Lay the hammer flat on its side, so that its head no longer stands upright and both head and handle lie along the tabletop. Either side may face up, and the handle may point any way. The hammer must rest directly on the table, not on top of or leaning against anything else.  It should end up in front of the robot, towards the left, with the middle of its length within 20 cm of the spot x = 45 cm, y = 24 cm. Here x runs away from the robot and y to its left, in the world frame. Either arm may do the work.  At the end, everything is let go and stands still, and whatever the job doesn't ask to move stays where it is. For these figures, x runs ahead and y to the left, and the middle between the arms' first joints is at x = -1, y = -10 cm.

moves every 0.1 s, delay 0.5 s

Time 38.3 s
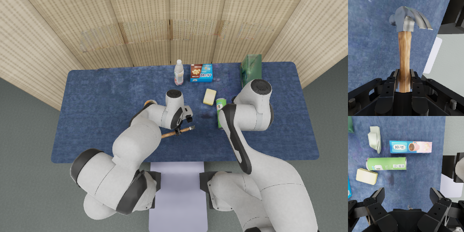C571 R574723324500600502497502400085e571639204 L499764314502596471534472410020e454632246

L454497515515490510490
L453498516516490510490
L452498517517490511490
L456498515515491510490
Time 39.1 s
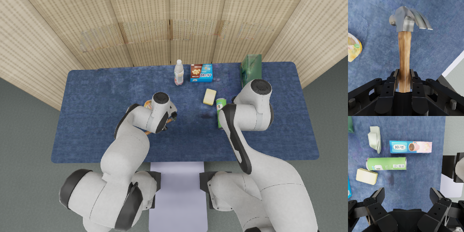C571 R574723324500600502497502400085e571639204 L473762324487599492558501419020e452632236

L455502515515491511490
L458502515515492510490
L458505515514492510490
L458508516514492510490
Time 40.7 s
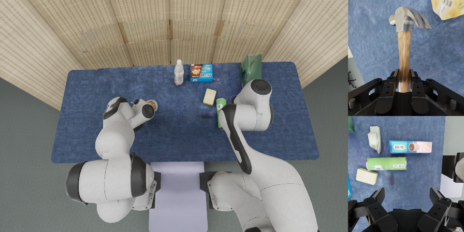C571 R574723324500600502497502400085e571639204 L423769340447582520573557463020e453632251

L484534514504497501490
L488537511
L492535510501500499490
L493532508
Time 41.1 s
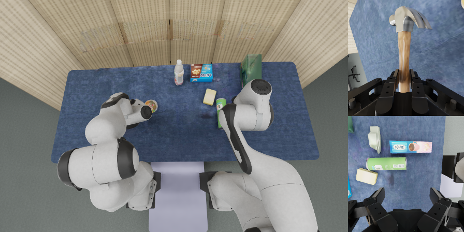C571 R574723324500600502497502400085e571639204 L414774344440577522572563472020e444634262

L496530507501501500490
L500523505
L503520505
L504518504500503498490
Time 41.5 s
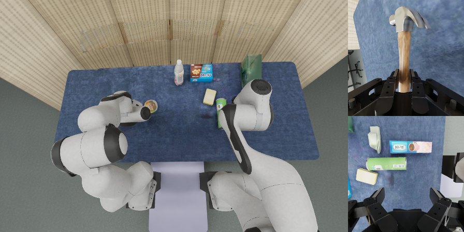C571 R574723324500600502497502400085e571639204 L408783347437575522571567479020e435638272

L504516504500503499490
L504516503500503499490
L505516502500503499490
L506517502500504499490
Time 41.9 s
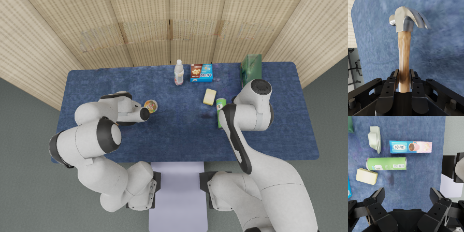C571 R574723324500600502497502400085e571639204 L405789348436574521571567481020e429642278

L506517502500504499490
L507514502499503499490
L507511502499503499490
L507509502500503499490
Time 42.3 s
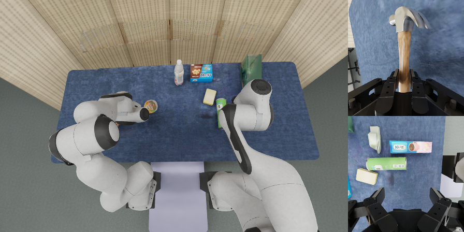C571 R574723324500600502497502400085e571639204 L404791348436574521572567481020e427644280

L507507502500503499490
L507506501500504499490
L506506501500504499490
L506506500500503499490
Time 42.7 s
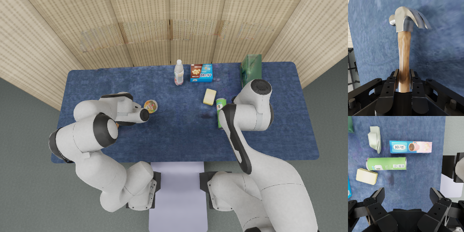C571 R574723324500600502497502400085e571639204 L404794348436574521572567481020e425646282

L505505499
L503503499
hold
hold
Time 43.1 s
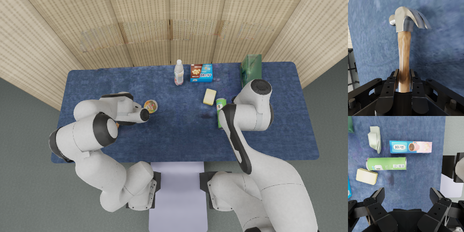C571 R574723324500600502497502400085e571639204 L405794349436574522571567480020e425646282

hold
hold
hold
L502495500500500499540
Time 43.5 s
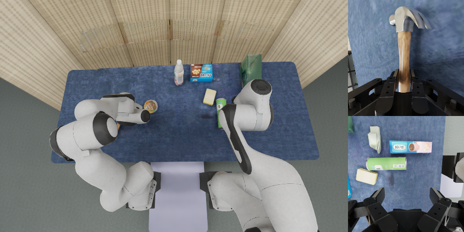C571 R574723324500600502497502400085e571639204 L406796349437574523571567479020e425647283

L503492500500500500540
L506483498500500500540
L511476495499500500540
L518462490499500500540
L523450484498500500530
L523440480498500501517
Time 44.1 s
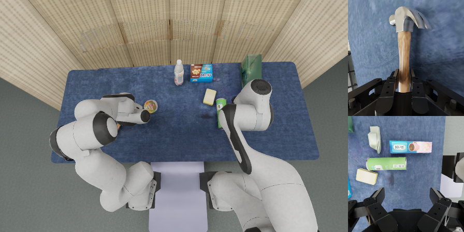C571 R574723324500600502497502400085e571639204 L406795349437574523571567479037e425646282

L520433478498501502500
L513436478498501503500
L508441478498500503500
L503460479498500503500
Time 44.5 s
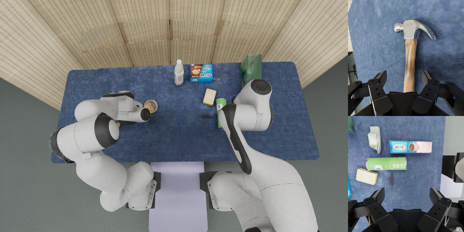C571 R574723324500600502497502400085e571639204 L409790351439575524573566480080e430643278

L501478481498500502500
L501493482497499501500
L502502482496499500500
L503504485495499499500
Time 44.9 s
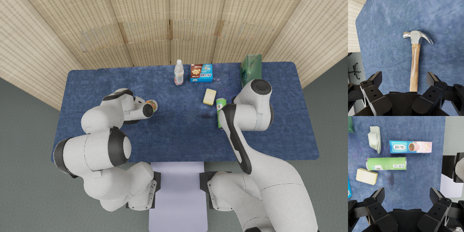C571 R574723324500600502497502400085e571639204 L415771350439575525572566480085e443635264

L503503486496499500500
L502501489497499500500
L501498493
L499496496
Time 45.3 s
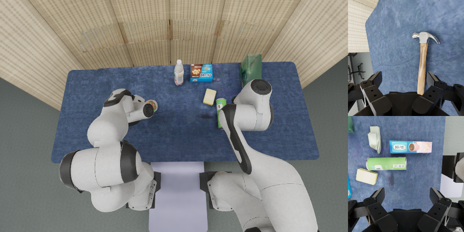C571 R574723324500600502497502400085e571639204 L415766348437574526571567480085e448633257

L498496498
L498497499
L498499500
hold
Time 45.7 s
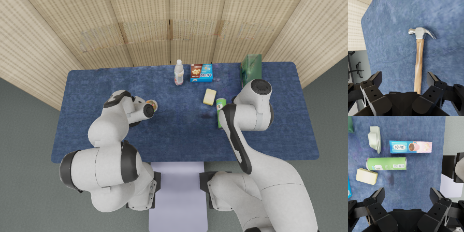C571 R574723324500600502497502400085e571639204 L416768346438575523572566479085e449633257

hold
hold
hold
hold
